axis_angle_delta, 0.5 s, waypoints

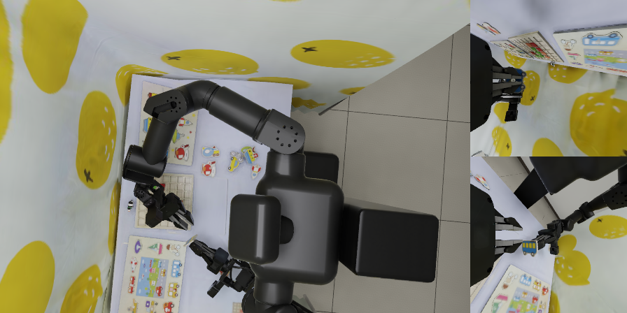R 274 63 185, -69 56 -46, 71 64 -29, 21. L 243 141 154, 88 -47 -4, 19 28 94, 7. Camera 129 -119 1473, 0 -5 -100, -100 -10 0

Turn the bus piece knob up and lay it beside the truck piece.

right position: -11.6 -11.7 -5.5; rotation: -0.24 -0.68 0.69 34.9; gripper: 2.0
left position: -3.5 2.0 -4.9; rotation: 0.87 0.43 -0.23 33.9; gripper: 0.0
